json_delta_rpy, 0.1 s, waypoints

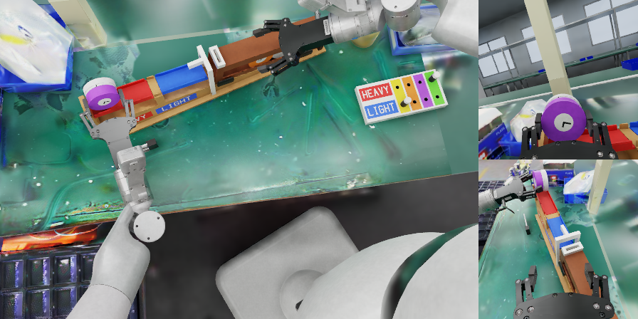R 500 -124 196, 39 82 -42, 90 -43 0, 70. L 581 191 172, 96 -20 22, -15 -96 -22, 61. Camera 192 124 948, 19 -12 -97, -53 -85 0

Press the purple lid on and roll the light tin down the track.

{"right": {"position": {"x": -0.1, "y": 0.3, "z": 0.0}, "grip": 1.00}, "left": {"position": {"x": 4.7, "y": 3.1, "z": -1.1}, "rotation": {"roll": -0.1, "pitch": -1.1, "yaw": 0.5}, "grip": 0.71}}
